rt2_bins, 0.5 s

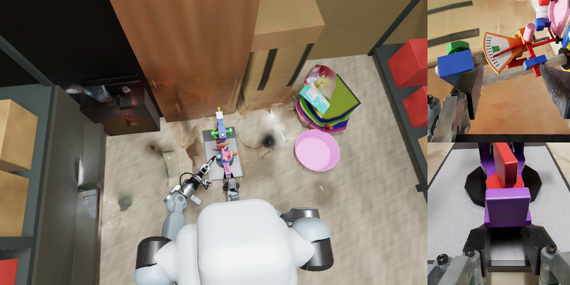R 382 -55 28, 89 6 -45, 7 -100 0, 30. L 424 22 201, 73 -67 -13, 5 24 -97, 55. Camera 51 38 1493, 34 -2 -94, -11 -99 -1

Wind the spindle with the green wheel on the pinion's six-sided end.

0 128 137 129 126 129 131 216 128 128 128 128 128 128 113
